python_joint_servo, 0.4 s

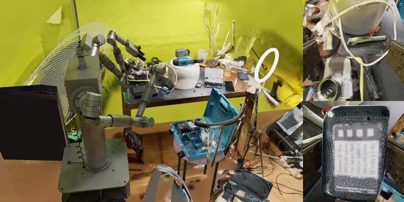R joints 164 -114 -103 -66 21 82 16, 499 182 331, 45 47 -76, 68 -74 -5, 62. L joints 48 101 -87 -152 10 144 -19, 358 433 460, 74 2 -67, 1 -100 -2, 78. Camera 142 -1491 1376, 12 82 -56, 99 -14 0
right.servo_j([2.867, -1.987, -1.801, -1.158, 0.358, 1.434, 0.286])
right.gripper.move(0.062)
left.servo_j([0.833, 1.758, -1.521, -2.660, 0.174, 2.505, -0.339])
left.gripper.move(0.078)

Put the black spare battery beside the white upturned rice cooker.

right.servo_j([2.876, -1.997, -1.803, -1.103, 0.362, 1.421, 0.280])
right.gripper.move(0.021)
